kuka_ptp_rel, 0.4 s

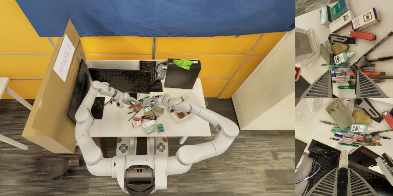R joints 5 -76 -97 -129 -77 37 27, 573 -132 237, 60 35 -72, -53 85 -3, 19. L joints 14 34 75 -47 44 -73 -20, 572 48 131, 3 -63 -78, -4 78 -63, 54. Camera -130 -25 1473, 49 -2 -87, -3 -100 1

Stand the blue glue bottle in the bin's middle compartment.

R: PTP_REL {A1 2.79, A2 1.58, A3 2.83, A4 8.98, A5 2.17, A6 11.58, A7 -5.76}
R: GRIP(15.0)
L: PTP_REL {A1 -5.44, A2 -2.47, A3 9.23, A4 -3.41, A5 16.32, A6 2.47, A7 17.92}
L: GRIP(54.3)
